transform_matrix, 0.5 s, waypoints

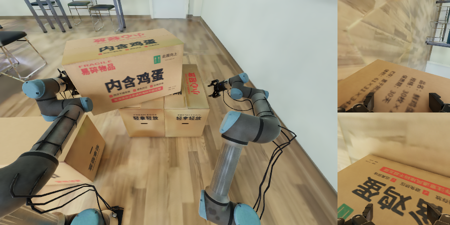R 881 -378 239, 42 56 -71, -86 2 -50, 88. L 696 536 484, 89 -7 -46, 46 19 87, 87. Camera -46 -5 973, 68 -2 -73, -3 -100 0
right matrix: 0.271 -0.864 0.424 0.881 -0.826 0.017 0.563 -0.378 -0.493 -0.503 -0.709 0.239; gripper: 0.088
left matrix: -0.022 0.464 0.886 0.696 0.979 0.188 -0.074 0.536 -0.201 0.866 -0.459 0.484; gripper: 0.087

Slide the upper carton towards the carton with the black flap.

right matrix: 0.270 -0.864 0.426 0.880 -0.827 0.018 0.562 -0.378 -0.493 -0.504 -0.709 0.238
left matrix: 0.034 0.476 0.879 0.731 0.978 0.167 -0.128 0.508 -0.208 0.863 -0.460 0.484
